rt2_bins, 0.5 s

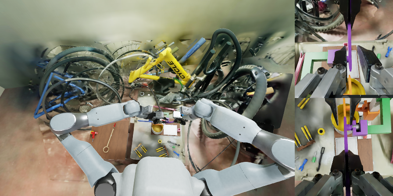R 375 -131 250, 2 38 -93, 100 -2 1, 5. L 375 -80 256, -3 -78 -63, -100 5 -1, 17. Camera 79 34 1187, 46 3 -89, 5 -100 -1

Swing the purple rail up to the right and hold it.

0 128 129 128 128 128 129 246 129 116 119 128 128 131 212
